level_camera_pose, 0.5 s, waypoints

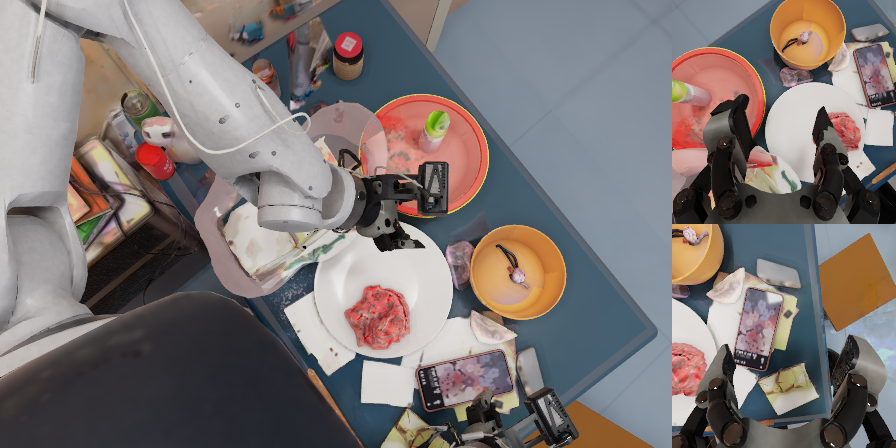R 257 875 -117, 51 82 26, 46 0 -89, 102. L 122 806 181, 72 69 -1, -3 1 -100, 61. Camera 1032, 0 98 22, 100 0 0
R564719221551582526546500411102 L531701295572569499497501400061

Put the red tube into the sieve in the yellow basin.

L481706310577563490488499401062
